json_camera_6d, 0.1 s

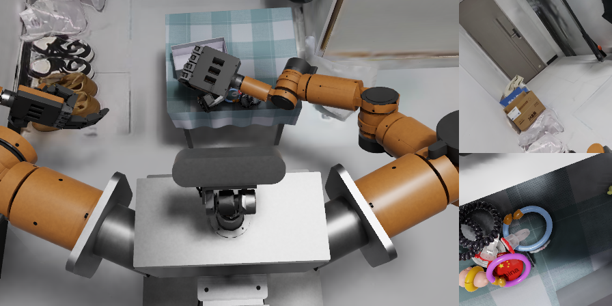R -105 -207 1372, -10 27 96, 50 85 -19, 34, tips -96 -77 146, -94 -112 149, -68 -126 147, -37 -90 43, -19 -109 36. L -521 -195 1296, -1 -74 67, 100 -3 -2, 151, tips -94 46 167, -183 207 115, -159 231 111, -37 91 43, -19 109 34. Camera 1279, -1 -34 -94
{"right": {"position": [-0.105, -0.207, 1.372], "rotation": [0.861, -0.459, 0.218, 0.498, 0.846, -0.188], "gripper": 0.034, "thumb": [-0.096, -0.077, 0.146], "index": [-0.094, -0.112, 0.149], "middle": [-0.068, -0.126, 0.147], "ring": [-0.037, -0.090, 0.043], "little": [-0.019, -0.109, 0.036]}, "left": {"position": [-0.521, -0.195, 1.296], "rotation": [-0.032, -0.674, -0.738, 0.999, -0.028, -0.018], "gripper": 0.151, "thumb": [-0.094, 0.046, 0.167], "index": [-0.183, 0.207, 0.115], "middle": [-0.159, 0.231, 0.111], "ring": [-0.037, 0.091, 0.043], "little": [-0.019, 0.109, 0.034]}}

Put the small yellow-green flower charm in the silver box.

{"right": {"position": [-0.106, -0.210, 1.363], "rotation": [0.862, -0.458, 0.219, 0.498, 0.847, -0.188], "gripper": 0.032, "thumb": [-0.096, -0.077, 0.146], "index": [-0.094, -0.112, 0.149], "middle": [-0.068, -0.127, 0.147], "ring": [-0.037, -0.090, 0.043], "little": [-0.019, -0.109, 0.036]}, "left": {"position": [-0.521, -0.195, 1.296], "rotation": [-0.032, -0.674, -0.738, 0.999, -0.028, -0.018], "gripper": 0.151, "thumb": [-0.094, 0.046, 0.167], "index": [-0.183, 0.207, 0.116], "middle": [-0.159, 0.231, 0.111], "ring": [-0.037, 0.091, 0.042], "little": [-0.019, 0.109, 0.034]}}
